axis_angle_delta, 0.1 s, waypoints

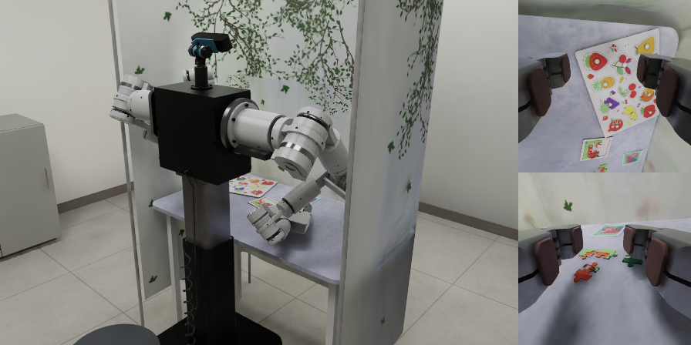R 451 -82 45, 90 42 -15, 39 -90 -20, 68. L 442 434 117, 26 0 -97, 96 -3 26, 102. Camera -1083 -1141 869, 72 60 -34, 64 -77 0

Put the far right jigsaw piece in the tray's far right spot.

right position: 0.2 -0.4 -0.2; rotation: -0.13 -0.49 0.86 4.0; gripper: 6.8
left position: 0.0 0.0 0.0; rotation: -0.80 0.33 0.50 0.1
